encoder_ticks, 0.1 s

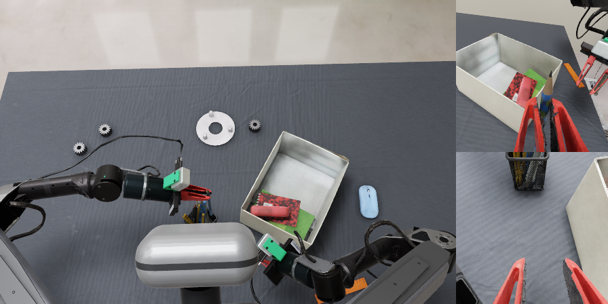R joints 8 121 -5 -68 -86 61, 207 -151 178, 43 48 -76, 75 -66 1, 30. L joints -35 135 -51 -17 21 20, 339 1 304, -6 -94 -34, -99 3 10, 6. Camera 27 -46 1208, 43 -2 -90, -5 -100 0
2141,3429,1994,1277,1065,2741,30,1649,3584,1469,1854,2285,2281,6

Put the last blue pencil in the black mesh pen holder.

2141,3429,1994,1277,1065,2741,30,1674,3580,1466,1876,2279,2280,0
